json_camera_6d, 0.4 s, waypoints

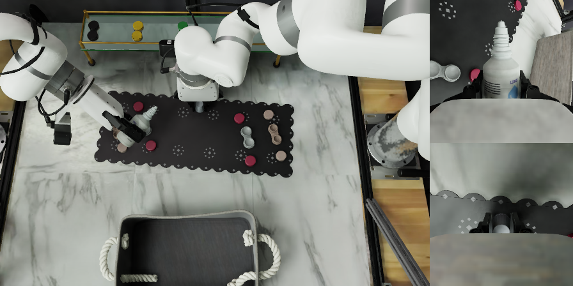R -41 -103 1051, 0 34 94, 100 -1 0, 24. L -187 -27 952, 68 57 47, 28 39 -88, 44. Camera 978, -1 -34 -94
{"right": {"position": [-0.041, -0.103, 1.051], "rotation": [-0.013, -0.940, 0.341, 1.000, -0.013, 0.001], "gripper": 0.024}, "left": {"position": [-0.187, -0.027, 0.952], "rotation": [0.680, -0.726, -0.105, 0.280, 0.389, -0.878], "gripper": 0.044}}

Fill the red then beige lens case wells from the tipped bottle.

{"right": {"position": [-0.041, -0.103, 1.051], "rotation": [-0.014, -0.940, 0.340, 1.000, -0.014, 0.002], "gripper": 0.045}, "left": {"position": [-0.187, -0.027, 0.953], "rotation": [0.664, -0.745, -0.063, 0.312, 0.353, -0.882], "gripper": 0.033}}
